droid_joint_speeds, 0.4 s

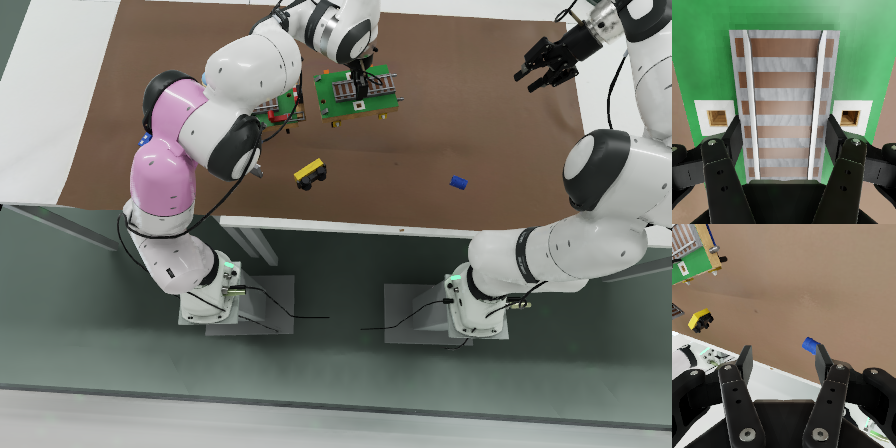R joints -11 -6 -9 -112 26 84 -18, 447 -430 262, -19 55 -82, -10 -84 -54, 58. L joints -58 25 17 -92 -8 118 -138, 528 -17 99, -1 -3 -100, 97 24 -2, 67. Camera -195 18 1042, 30 1 -95, 5 -100 1

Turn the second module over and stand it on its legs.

[0.00, 0.00, 0.00, 0.00, 0.00, 0.00, 0.00, 0.33, -0.03, 0.02, 0.04, 0.02, -0.02, -0.02, 0.00, 0.70]
